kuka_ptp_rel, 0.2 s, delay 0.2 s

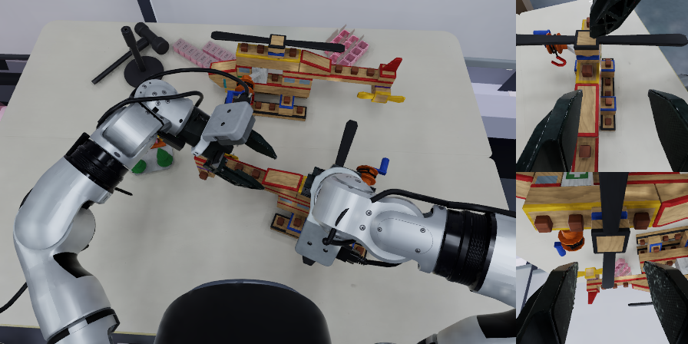R joints -143 -71 109 -37 7 9 75, 259 -114 227, 46 -17 -87, 36 93 1, 49. L joints -95 51 -69 21 -62 14 -77, 281 -11 233, -29 -81 -50, -94 34 0, 49. Camera 63 -5 700, 42 1 -91, 1 -100 0

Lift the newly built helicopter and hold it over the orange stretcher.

R: PTP_REL {A1 -0.87, A2 -2.97, A3 -0.64, A4 2.51, A5 3.05, A6 -0.62, A7 2.29}
R: GRIP(49.1)
L: PTP_REL {A1 -1.99, A2 -6.10, A3 -2.25, A4 2.26, A5 2.67, A6 1.95, A7 2.81}
L: GRIP(49.1)
